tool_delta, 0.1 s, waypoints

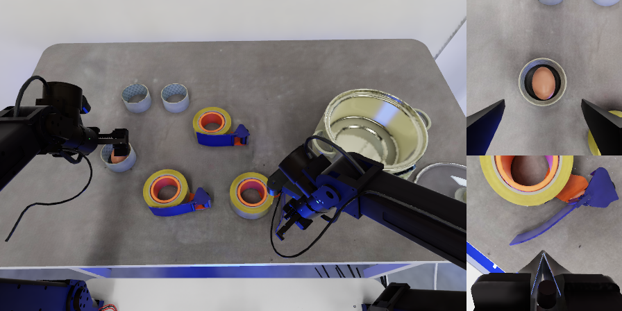R 137 608 205, -11 99 13, 73 0 69, 0. L -314 574 359, 0 91 40, 100 0 2, 89. Camera 687, 0 86 51, 100 0 0

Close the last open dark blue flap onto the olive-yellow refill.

R503493521500500500500 L499500500500500500501
